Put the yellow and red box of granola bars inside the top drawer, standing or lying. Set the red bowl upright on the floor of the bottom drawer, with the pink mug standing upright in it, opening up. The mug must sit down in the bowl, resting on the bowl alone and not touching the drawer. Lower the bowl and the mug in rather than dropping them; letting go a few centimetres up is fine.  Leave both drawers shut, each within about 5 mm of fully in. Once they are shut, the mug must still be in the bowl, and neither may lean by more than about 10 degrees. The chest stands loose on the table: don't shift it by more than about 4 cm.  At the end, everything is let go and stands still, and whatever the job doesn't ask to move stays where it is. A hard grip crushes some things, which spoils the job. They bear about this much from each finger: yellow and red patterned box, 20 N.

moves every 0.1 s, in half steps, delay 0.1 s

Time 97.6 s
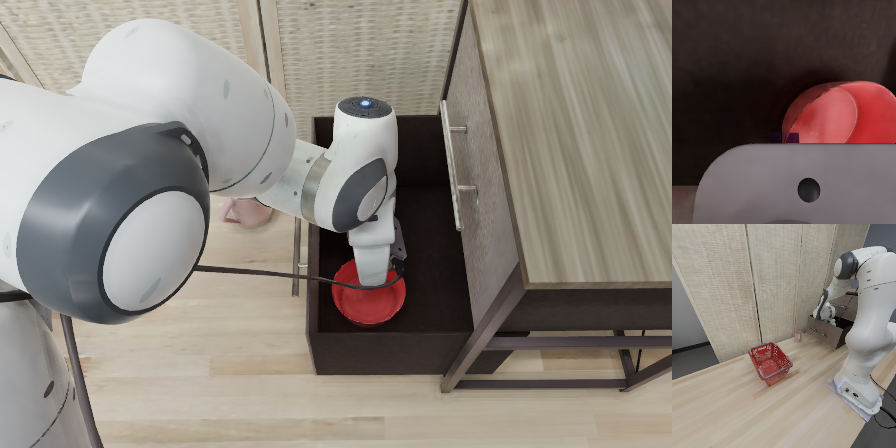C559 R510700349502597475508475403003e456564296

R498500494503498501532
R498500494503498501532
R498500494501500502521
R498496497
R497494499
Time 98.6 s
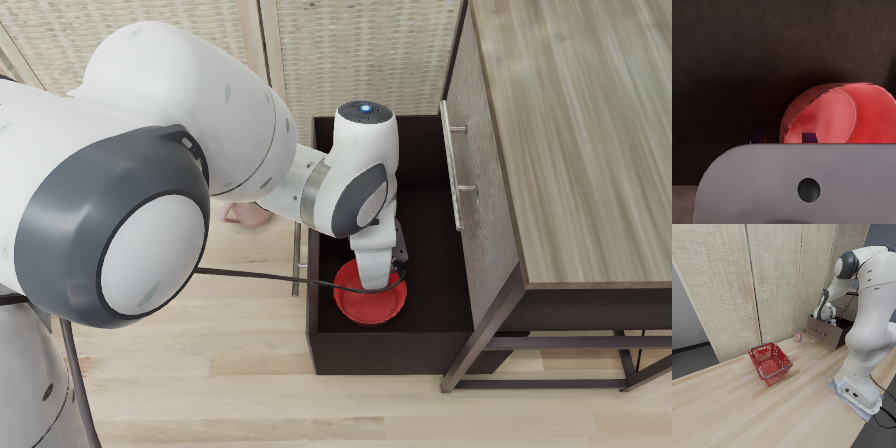C559 R510700348502597477509477403033e456564295

hold
hold
hold
hold
hold
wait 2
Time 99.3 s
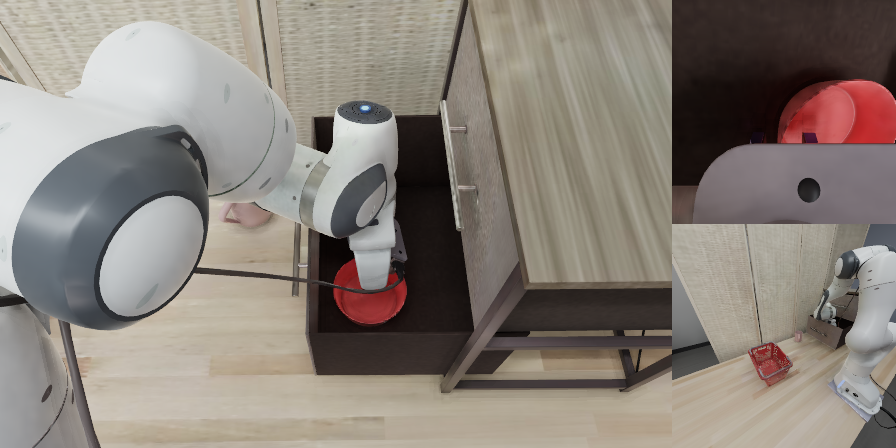C559 R510700348502597477509477403033e455563294

hold
R501466509
R499432517
R496390519
R496358519
R492342513499494496500
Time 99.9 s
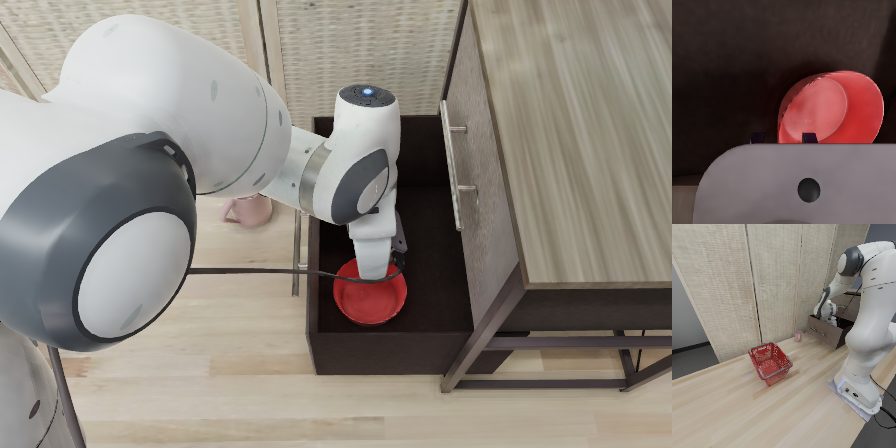C559 R508689350500597477510477403033e454560288

R487338506501492494500
R475344502502480496500
R466350503505472497500
R450368504506460498500
R438382504507452500500
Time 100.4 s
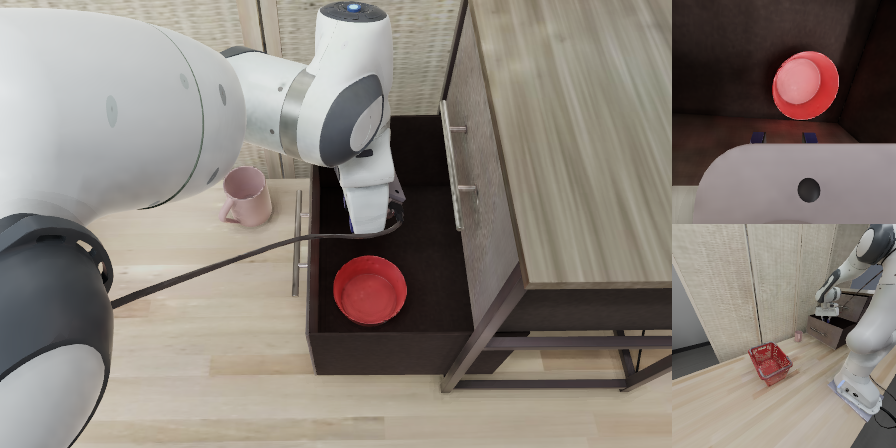C559 R503660351501598480523480405033e449552270

R424416504506452501500
R416446502504454499500
R421472499504460499500
R421496504503462498500
R421510506504464499500
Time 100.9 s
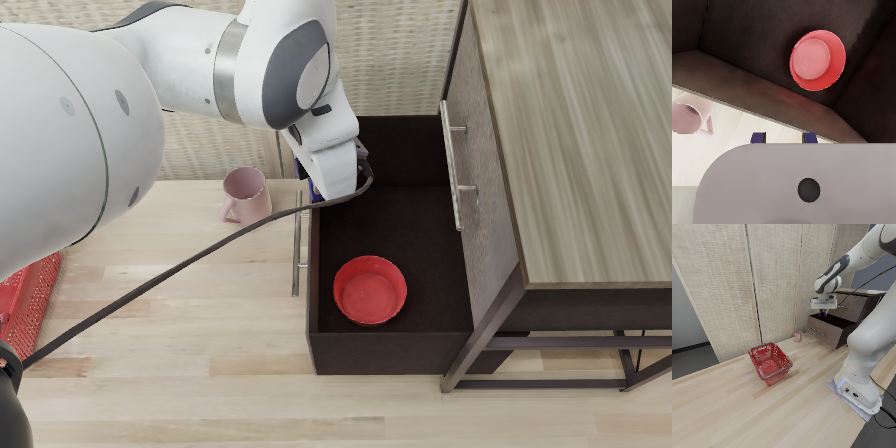C559 R487647353502599485548486413033e445550257

R424518511504464499500
R428530528507464500500
R431540545510462501500
R438544552510466501500
R445554562508466502500
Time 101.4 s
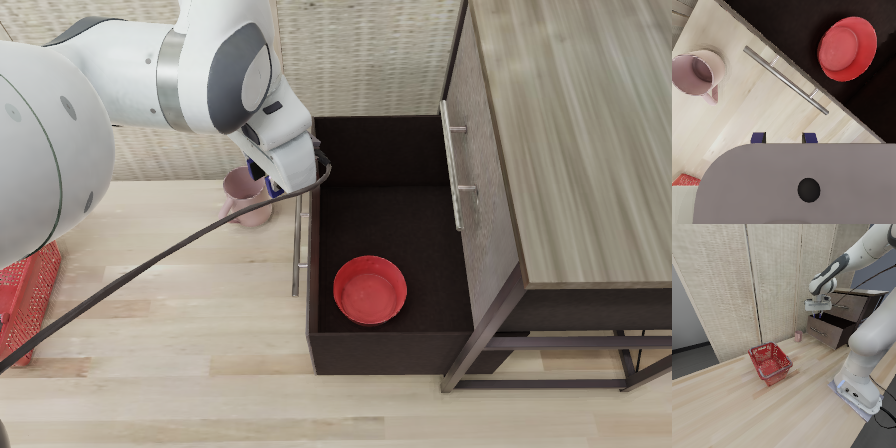C559 R472650356504599488567489426033e444549255

R451562572508466502500
R454570580509466503500
R471558566506476501500
R471558569506476501500
R471556576506474501500
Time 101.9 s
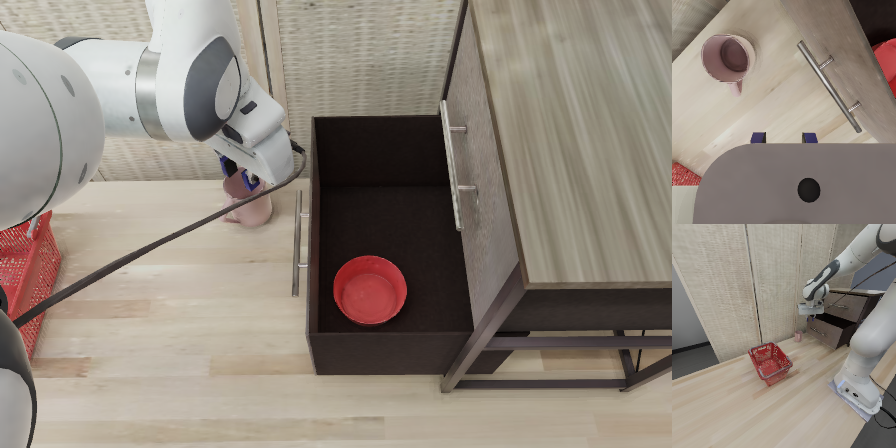C559 R463658364503600492580493440033e443550263

R462560589508468502500
R473550575507476500500
R469554577506476501500
R467558581507474503500
R462562589508470502500
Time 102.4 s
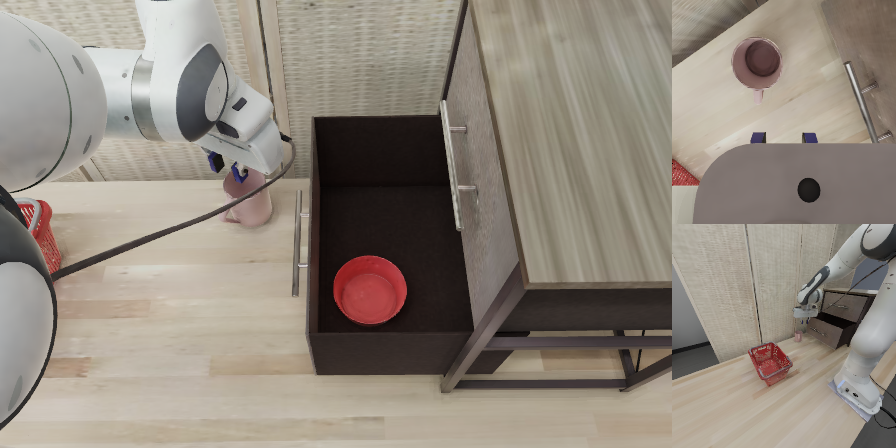C559 R456666373501600495589497454033e441552273

R473552575507476500500
R473564572507478500500
R475568571506478501500
R475570569506480501500
R478568565504482499500
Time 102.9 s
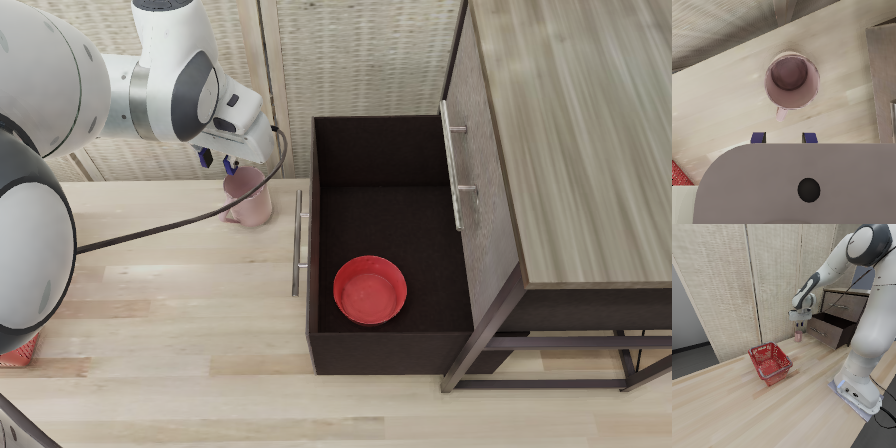C559 R449674382499600498595500468033e440555283

R487552554506488498500
R494550542506492498500
R500546533506496498500
R501544528
R503542527
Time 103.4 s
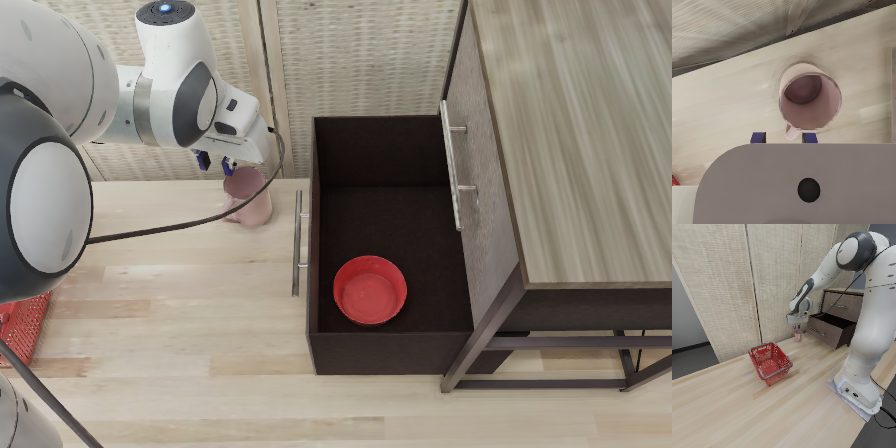C559 R447681385499600498596500472033e439559289

R502540525
R502538525
R502538525
R502538525
R502532525
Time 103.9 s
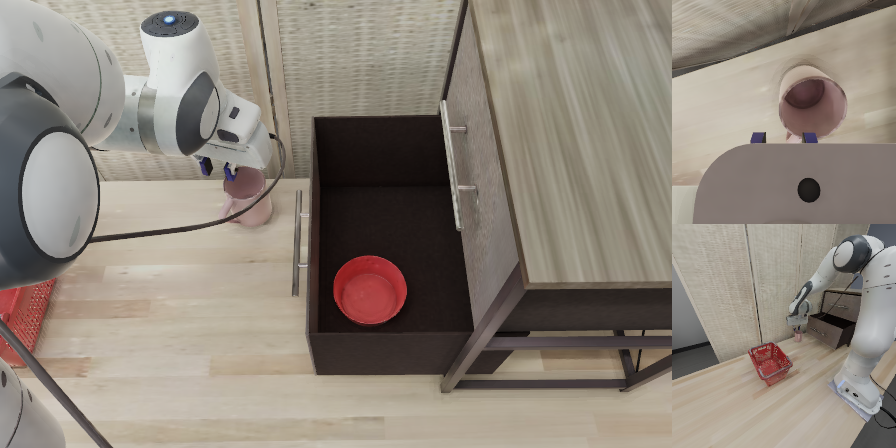C559 R447685386499600499596500472033e438560292

R501528523
R502522525
R502518525
R504516524
R503516522
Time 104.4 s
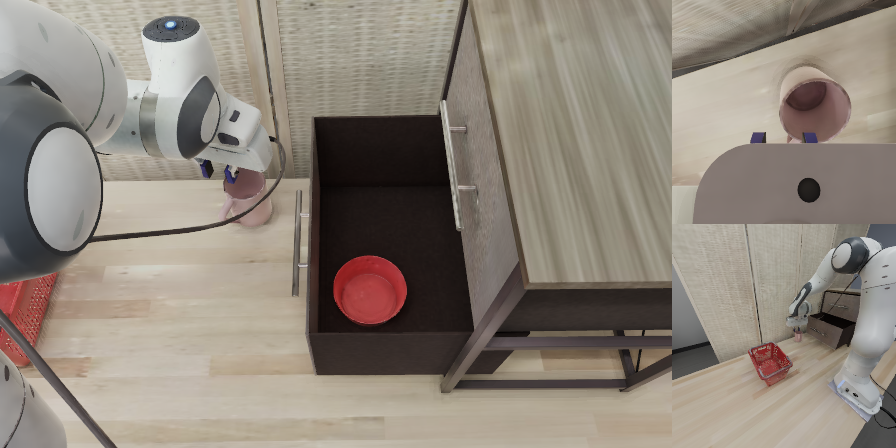C559 R447687386499600499596500472033e438561294

R503516519
R502514513
R501508509
hold
hold
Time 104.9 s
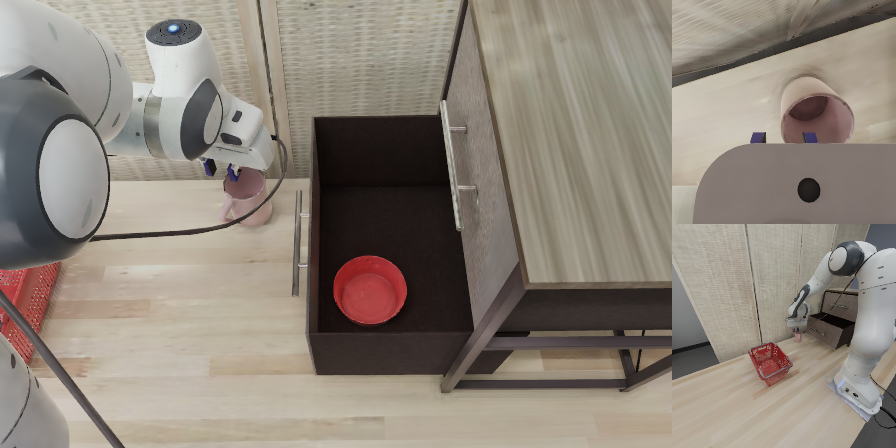C559 R448689389500600500596500473033e438562296

R499494498
R499496496
R498496494
R498496494
R498496494
R498496494
R498496494
R498496494
R499518496
R499540496
R501560497
R501576502
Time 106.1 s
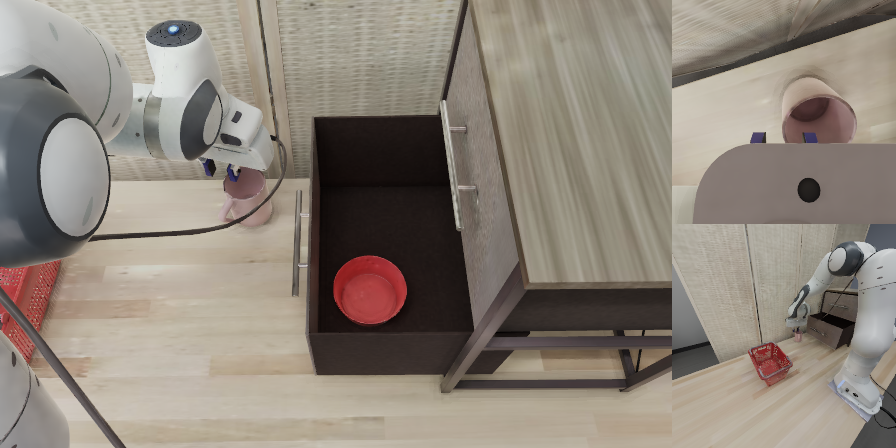C559 R447691388500600500596500473033e438563297

R501566504
R500548507
R501528509500498500494
R500514512500498500494
R500508512500498500489
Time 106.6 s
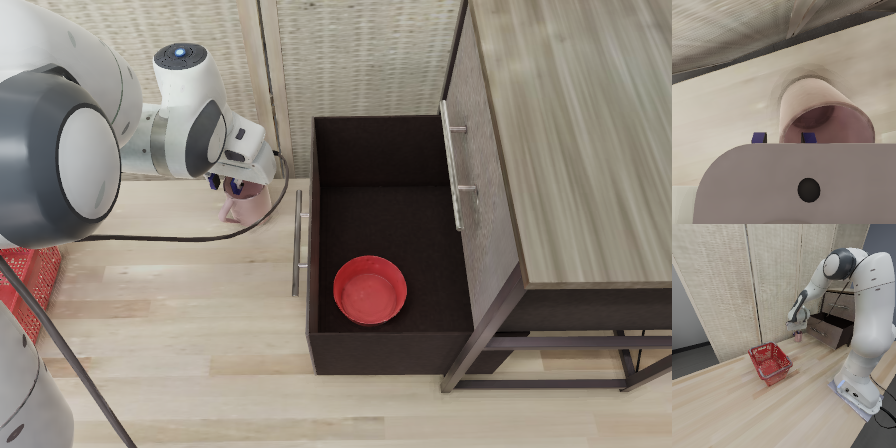C559 R447698388500600500596500473029e437566301

R500508512500500500489
R500508512500500500489
R501508509500500500489
R502508506500500500491
R502506503500500500493
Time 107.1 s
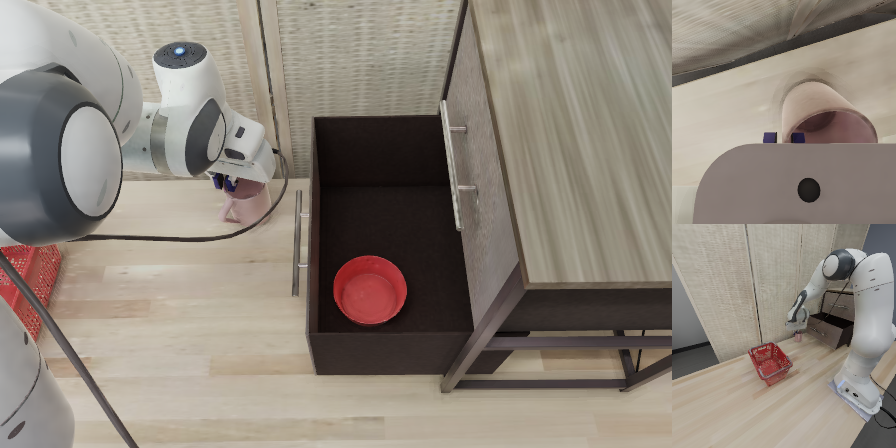C559 R447699389500600500596500473008e437567302

R503502501500500500495
R502500499500500500495
R501500497500500500495
hold
R501466494500502500504
R503434491
R509396466500514500500
